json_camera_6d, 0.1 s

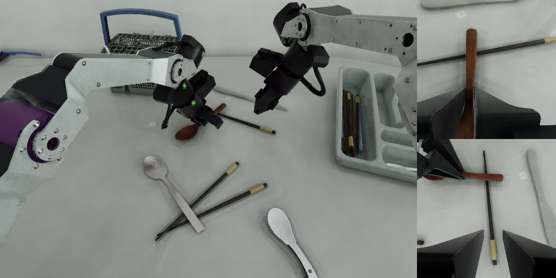R 125 -75 636, -31 49 82, 55 -61 57, 26. L -15 -47 678, 33 35 88, 74 48 -47, 7. Camera 467, 0 -70 -72
{"right": {"position": [0.125, -0.075, 0.636], "rotation": [-0.776, -0.625, 0.082, 0.550, -0.608, 0.573], "gripper": 0.026}, "left": {"position": [-0.015, -0.047, 0.678], "rotation": [0.582, -0.806, 0.108, 0.744, 0.475, -0.469], "gripper": 0.007}}

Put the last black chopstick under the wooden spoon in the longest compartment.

{"right": {"position": [0.110, -0.074, 0.643], "rotation": [-0.811, -0.583, 0.046, 0.487, -0.630, 0.605], "gripper": 0.025}, "left": {"position": [-0.015, -0.047, 0.678], "rotation": [0.582, -0.806, 0.107, 0.745, 0.475, -0.469], "gripper": 0.000}}
